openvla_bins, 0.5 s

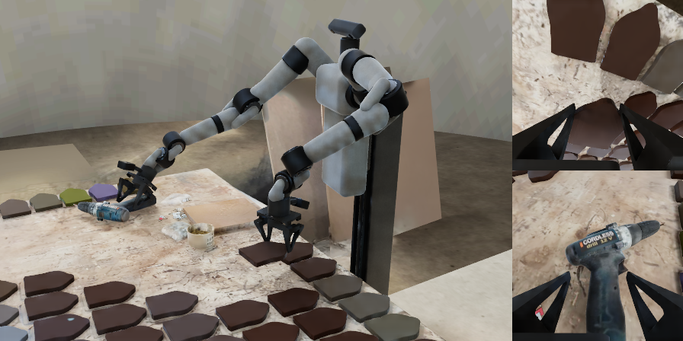R -420 105 1989, -50 82 -28, -72 -22 65, 88. L 59 194 1608, 0 94 34, 76 22 -61, 72. Camera 824, 0 -94 -34

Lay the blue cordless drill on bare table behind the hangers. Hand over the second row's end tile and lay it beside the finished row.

149 82 133 141 115 126 254 128 128 128 128 128 128 87
